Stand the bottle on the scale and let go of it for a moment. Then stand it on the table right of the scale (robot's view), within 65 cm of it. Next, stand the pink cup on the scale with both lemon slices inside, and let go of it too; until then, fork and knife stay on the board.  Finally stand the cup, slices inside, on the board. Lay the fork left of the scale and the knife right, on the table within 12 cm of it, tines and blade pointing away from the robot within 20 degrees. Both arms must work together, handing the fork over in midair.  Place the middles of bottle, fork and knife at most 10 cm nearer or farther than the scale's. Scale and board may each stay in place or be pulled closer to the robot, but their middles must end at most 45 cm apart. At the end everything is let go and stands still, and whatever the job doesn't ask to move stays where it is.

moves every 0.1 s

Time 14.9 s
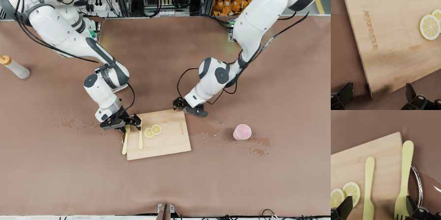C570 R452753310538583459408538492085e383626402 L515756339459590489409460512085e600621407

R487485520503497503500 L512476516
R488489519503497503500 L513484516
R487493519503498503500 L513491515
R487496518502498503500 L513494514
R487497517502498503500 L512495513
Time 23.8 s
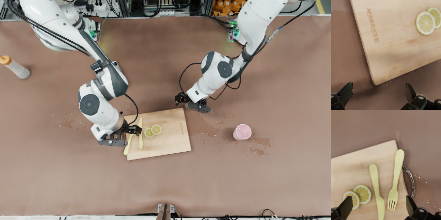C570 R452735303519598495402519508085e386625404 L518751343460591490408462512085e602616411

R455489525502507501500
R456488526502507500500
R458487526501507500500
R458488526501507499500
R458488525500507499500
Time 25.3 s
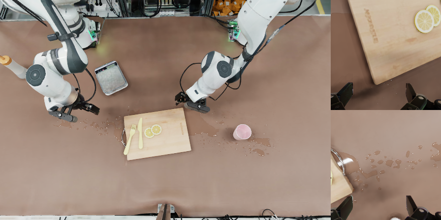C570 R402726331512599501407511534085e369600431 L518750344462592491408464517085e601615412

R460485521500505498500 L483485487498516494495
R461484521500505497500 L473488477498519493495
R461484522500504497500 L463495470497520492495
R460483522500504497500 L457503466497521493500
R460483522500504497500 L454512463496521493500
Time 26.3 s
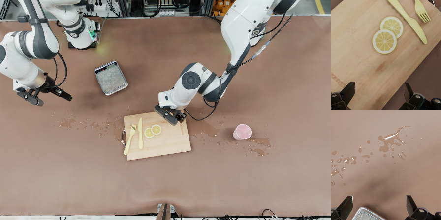C570 R371719349511599504413508548085e363593450 L497744328478597494424487564080e587628408

R461483520500504498500 L454519457494521495500
R460483519500504498500 L454519458493521496500
R458482519500504498500 L461519463494519496500
R456482520500504499500 L468520468494517497500
R456482519500503499500 L475520473494515498500
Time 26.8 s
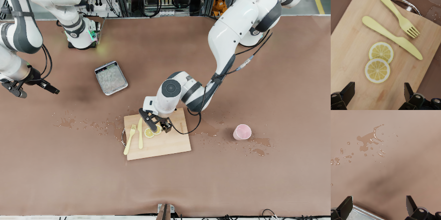C570 R356716358513599506417508556085e361592458 L484745318482598490443497582080e579644404

R455483520499503500500 L483518480496510499500
R455483520499503500500 L490516485498506499500
R455484520500503500500 L496514490
R454484520500503500500 L498513492
R453484520500503500500 L499513493
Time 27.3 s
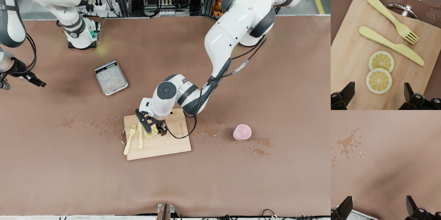C570 R341713367514599508422506562085e360592464 L481746315482598489448501586080e576650403

R454485519500502500500 L499514494
R453486520500502500500 L498513494
R453487520499503501500 L496509494
R454487520499503501500 L496502495
R453488520500503500500 L496497496
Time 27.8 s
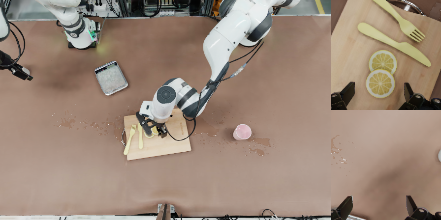C570 R325711375515598509427505568085e359592468 L481751314483598489449500586080e575655402

R453488521500503500500 L498494499
R453488520500502500500 L499494501
R451488519500502500500 L500496502
R450487518500503500500 L501498503
R450487516500503500500 L502499503
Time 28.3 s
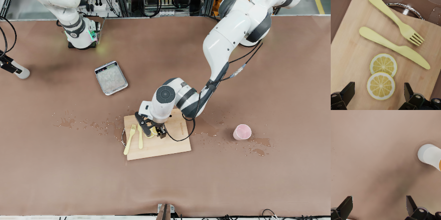C570 R310710385516598510432504573085e358592470 L480749313482598489449501586080e575655402

R448488516501503501500 L502499503
R447490516501503501500 L503499502
R446491516502502501500 L503499502
R444494516502502500500 L503500502
R442496516503503500500 L503500502
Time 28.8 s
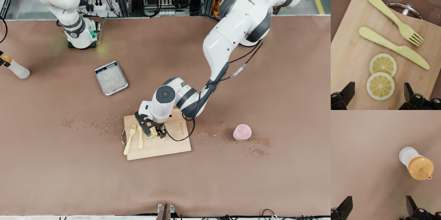C570 R297708393517598510436504577085e357592470 L480749313482598489449500586080e575655402

R443498515503503500500 L503500502
R453498509503501500500 L503499502
R458498507503500501500 L502498501
R462497505503500501500 L501498501
R463496505
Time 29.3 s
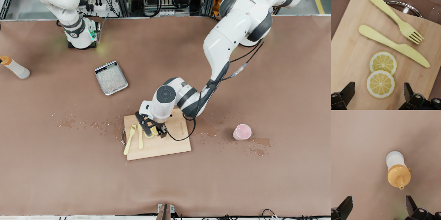C570 R285709399519598511441502581085e353592466 L481749314483598489449500586080e575654402

R465496506502500501500
R467496505
R470496504 L499501499
R472496503502498500500 L499501498
R473496502 L499501498
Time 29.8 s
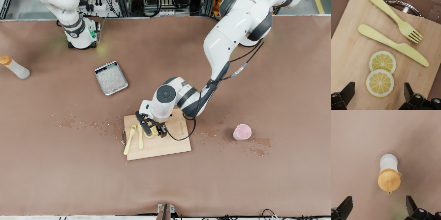C570 R280709402519598511443502582085e352592464 L481749314483598490449500586080e575654402

R473496501502499500500 L499501498
R473496501 L499501498
R476496500501500501500 L498501499
R479496499
R481495497
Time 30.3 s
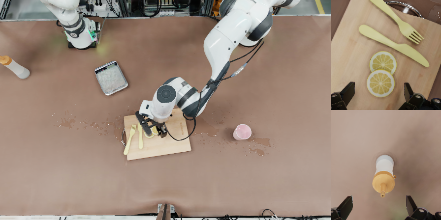C570 R277709404519597512444501583085e350592462 L481749314483598489449500586080e576654402

R483495496
R483495496
R485496496
R489498497
R495499497
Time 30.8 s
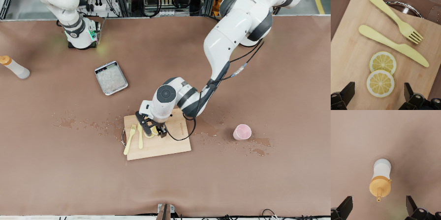C570 R273708404518598512444500583085e349593460 L481749314483598489449500586080e576654402

R499500497
R502500498
R504499499
R503499500
R503499500
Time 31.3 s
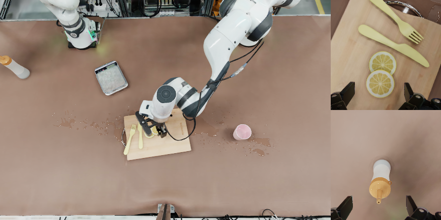C570 R272708403518597513443499582085e349593459 L481749314483598489449500586080e575654402

R503499500
R503499500
R503499499
R503499499
R503499499
R510501503 L500506499500501501500
R517503507 L500512499499502501500
R521510510 L500517499499503502500
R522517511 L501520500500504502500
R516523508 L502518501500504501500
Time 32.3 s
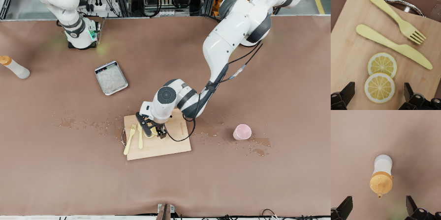C570 R277710405521597513443501582085e350593461 L480754314481597488449501586080e575656402

R509527505 L503515501501504501500
R504530503 L503511501501503500500
R501531501 L503509500
R499533500 L502507499
R497535500 L501508499
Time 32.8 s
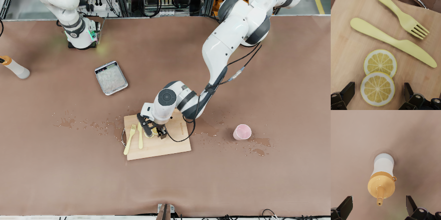C570 R279719406519597512443501582085e350593461 L481758315481598489450500587080e575658401

R496534499 L501505498
R495533499 L500504498
R495525499 L500502497
R495517499 L500500497
R496511499 L500500497
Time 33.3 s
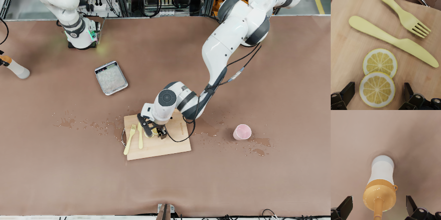C570 R279726407519597513443500582085e347593456 L481759314481598489450500587080e575659401

R496508498 L500500498
R496507498 L501500498500502501460
R496507498 L501501499500501501460
R497507499 L501500499500501501460
R498506500 L503504500500500500460
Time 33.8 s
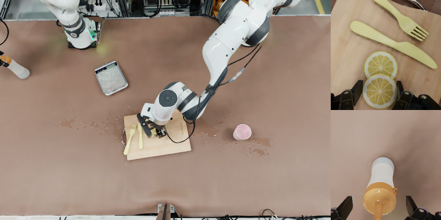C570 R279727406519598512443501582085e347593456 L480758313480597489452500588058e575659401

R499505500 L504506502500500499460
R500502500 L503506502500500499460
L503505502500500499460
L503505502
R500498499 L503505502
R500498499 L503505502
R500498499 L503505502
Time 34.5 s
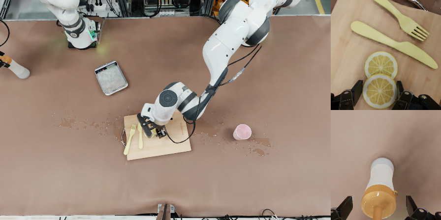C570 R278728406518597513443500582085e346594454 L480758313480597489452500588058e575659401

R500498499500500500460 L503495502
R500498500500500500460 L504485502
R500498500500500500460 L511472502
R500498500500500500460 L518459502
R500498500500500500460 L517460502
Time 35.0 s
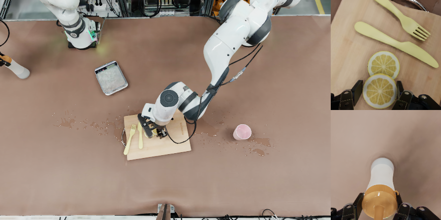C570 R278728406518597513443500582053e346594454 L482755312480597488452500588058e577657400

R500498500500500500460 L529460504
R500498500500500500460 L538465507
L546469508
R502488500 L552472509
R505477499 L554473510
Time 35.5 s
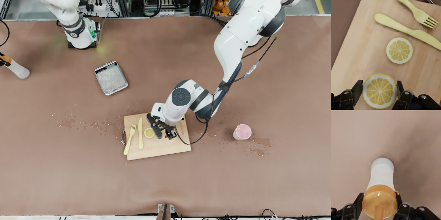C570 R278728406518597512443500582053e347594455 L494748309481597488452502588058e584645400

R508468499 L553474512
R521466499501495500490 L553475513
R533469499501491501490 L552475513
R542475500502487502490 L551475513
R549483501502485502490 L551474513
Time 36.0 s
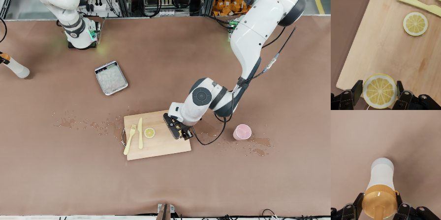C570 R286719403519597512436503577053e351592463 L513745308482598488453502588058e594633400

R553490504503484502490 L551474512502499502490
R552493506503484503490 L550474512502499502490
R551495506502484503490 L550475511
R550494506502484504490 L550475511
R549494506502484504490 L549475511
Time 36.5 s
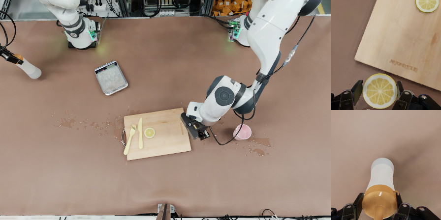C570 R306717400517597516421504562053e357592473 L531742308482598489453502588058e603625402

R548493507502483504490 L549475511
R548493507502483504490 L549475510
R546493507501483504490 L548475510
R545494506501483504490 L548476509
R545494506501483504490 L548477509
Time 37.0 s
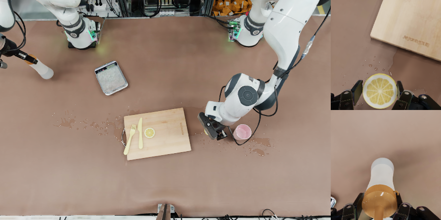C570 R325716398513597519410504544053e361593481 L550739307482598489454501589058e612618405

R544494505501483504490 L547478509
R545494504501483504490 L548480509
R546494504500483503490 L548482508
R547494503500483502490 L547483508
R549494503500484502490 L547485507
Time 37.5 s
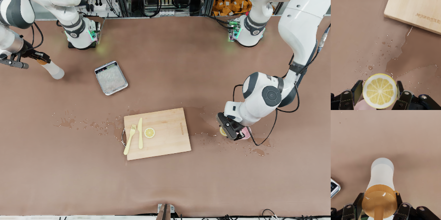C570 R342714397506597522403501523053e362594487 L568738306482598490454501589058e619614408

R549494502500484501490 L546486507
R548495502500484501490 L545487507
R548495502500484501490 L542488507
R548495502500484501490 L538489507
R547495502500484501490 L534489507
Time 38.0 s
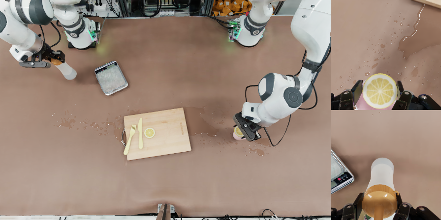C570 R360713395501597523400501502053e361595488 L586739306482598490454500589058e625613409

R547494501500483501490 L521487507
R546493500500483500490 L510485507
R544492498500484500490 L501484507
R531493497500489500490 L496483507
R526494496500490501490 L498484507
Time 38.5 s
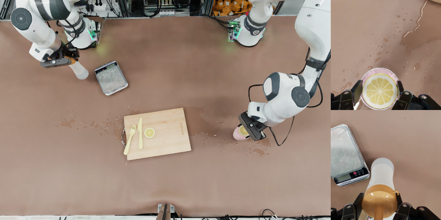C570 R377712395497598521402501483053e360595488 L589738306480597490453500588058e627612410

R522495496501491501490 L501488505
R522496495501491501490 L503494504
R521497495502492501490 L503500502
R519498495502493501490 L502503500
R516499495502495501490 L501504498
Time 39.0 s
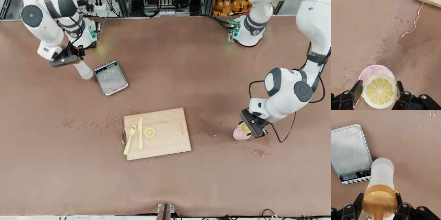C570 R383711395495598520404500473053e359595488 L590735308480597489452500588058e626609413

R514500496503495501490 L500504496
R512500496502496500490 L499503496
R512500496502495500490 L499503496
R512500496502494501490 L499503496
R510500496502495501490 L499503496
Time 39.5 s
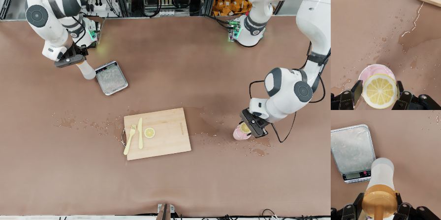C570 R387711394494598520405500468053e359594486 L590735308480597489452500588058e626609413

R508500496502496501490 L499503496
R505500496 L499502496
R503500496 L498501496
R502500496 L499500497
R502500497 L499499498
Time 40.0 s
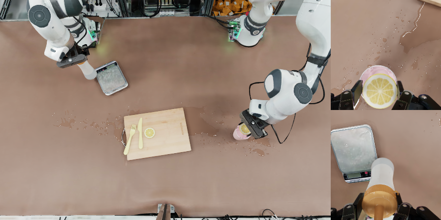C570 R389711394493598520407500465053e360594485 L590736307480597489452500588058e627610412

R502500497
hold
hold
hold
R498499501
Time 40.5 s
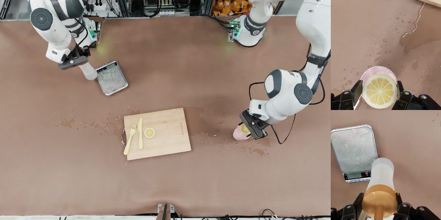C570 R389711393492597521407500464053e361593482 L589736307480597489452500588058e626610412

R498499501
hold
hold
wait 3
R508499501499496500490 L500503500
R516499500499491500490 L500507499
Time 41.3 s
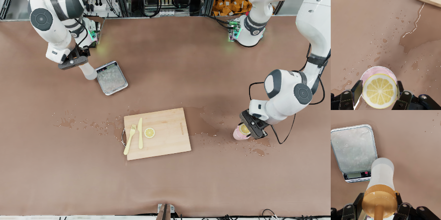C570 R390711393492597521407500463053e361593482 L589736307480597489452500588058e626610412

R530499498499487500490 L500510497
R542500497500485500490 L500513496
R546501495500485499490 L499514495
R544505494501486500490 L499511493
R538508493501486500490 L499507492
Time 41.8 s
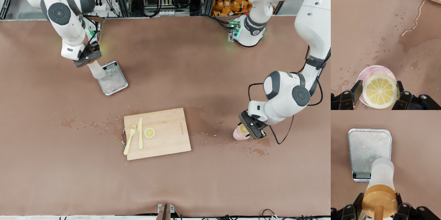C570 R402709394488598518415499447053e362593480 L589739308480598491452498588058e626611411

R531510492501490500490 L499504492
R527511492501494499490 L500503493
R524512491 L500502494498500499523
R523512492 L500503494498500499523
R522512493 L500503495499500499523
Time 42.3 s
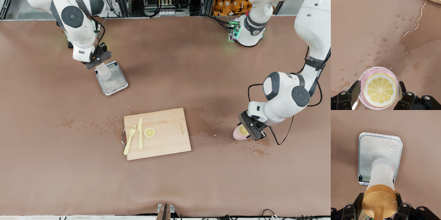C570 R410712393487597519419500441053e365592473 L589739307480597490452499588070e626612410

R522512494 L500503496499500500516
R518513495 L501502497
R513514495 L501501498
R510514496 L497492500
R508515496499503500490 L494482501
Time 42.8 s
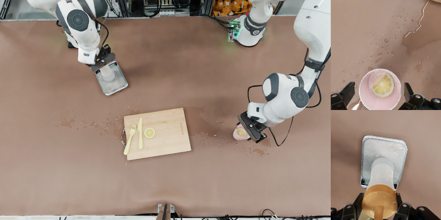C570 R413714392487597519420501440053e367592470 L589740305480597489452500588080e626613409

R507515497499503500490 L479482502500498501500
R507516497499503501490 L465484505
R506516498498503501490 L456487509501497501500
R505514498498502501490 L451491510
R504511498 L450494509500497501500
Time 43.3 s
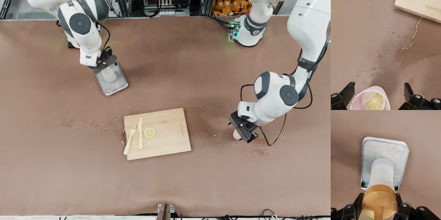C570 R414717392487597520420502440052e367592467 L576737305479597488452501588080e622613409

R503509498 L453497506500497502500
R503508498 L453500504500497502500
R503508498 L453502502500497502500
R503508498 L453503501500497502500
R502507499498502501533 L452504500500497502500
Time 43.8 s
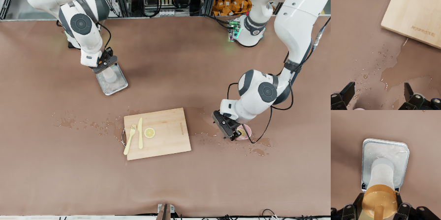C570 R415718391488597519419501441052e368592467 L560736307477596487450500587080e617614409

R500506500499501501533 L452504500500497502500
R497504500499500501533 L453503499499497502500
R496501499499500501525 L453503499499497502500
R495501499500500501512 L453503499499497501500
R495500499 L454503499500496501500
